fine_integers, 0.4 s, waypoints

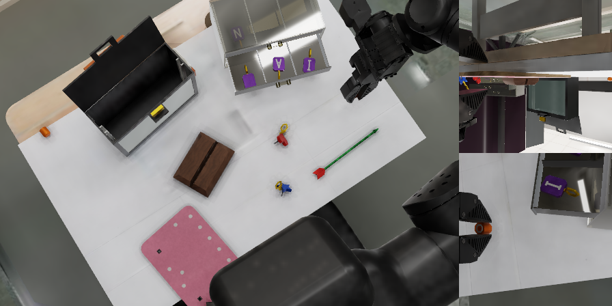R 283 -392 64, -10 16 -98, -19 -97 -13, 17. L 62 117 6, 87 -50 -1, 1 0 100, 37. Camera 145 22 1338, 14 -9 -99, -54 -84 0
28263,-39180,6406,-29779,2783,1739,1679,6248,11708,551,14212,8263,8096,3706

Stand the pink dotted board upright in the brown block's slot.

26560,-34046,7799,-29262,-52,-360,0,8618,10545,537,14117,8178,8172,3132
